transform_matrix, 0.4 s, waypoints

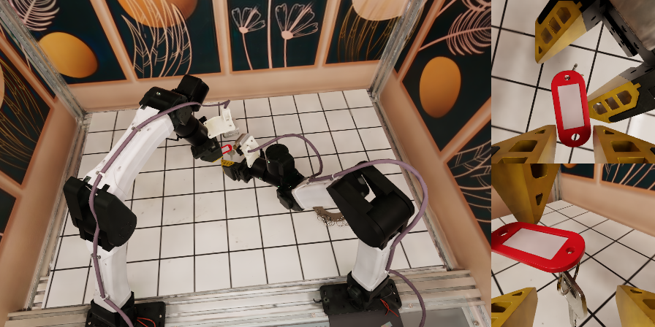R 391 3 143, 63 76 -19, 77 -64 -1, 53. L 373 38 197, 9 -40 -91, -97 -25 2, 21. Camera -97 -19 860, 54 -2 -84, -9 -100 -3
right matrix: 0.126 0.769 0.626 0.391 0.144 -0.639 0.756 0.003 0.981 -0.005 -0.192 0.143; gripper: 0.053
left matrix: 0.234 -0.968 0.088 0.373 -0.882 -0.250 -0.401 0.038 0.410 0.016 -0.912 0.197; gripper: 0.021

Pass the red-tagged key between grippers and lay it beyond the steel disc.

right matrix: 0.129 0.769 0.626 0.391 0.144 -0.639 0.756 0.002 0.981 -0.007 -0.193 0.142; gripper: 0.011
left matrix: 0.236 -0.968 0.086 0.373 -0.882 -0.250 -0.399 0.038 0.408 0.018 -0.913 0.195; gripper: 0.000
